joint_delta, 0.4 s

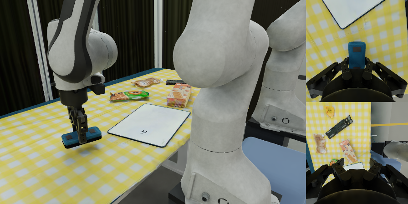R joints -1 -41 1 -153 -1 113 44, 337 -253 317, 2 -2 -100, -100 -1 -2, 85. L joints 1 5 15 -156 -5 161 81, 385 364 60, 0 -1 -100, -96 27 0, 52. Camera -184 667 412, 61 -69 -38, -75 -66 0

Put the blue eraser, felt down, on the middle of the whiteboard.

L453468468464528508393460
